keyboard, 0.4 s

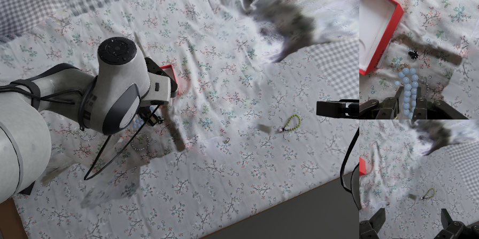R 331 542 241, -3 88 47, 100 2 3, 87. L -105 786 315, 3 100 2, 69 0 -73, 23. Camera 912, 0 93 36, 100 0 0

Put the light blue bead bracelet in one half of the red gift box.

L> a24 f1 w78 q5 x23
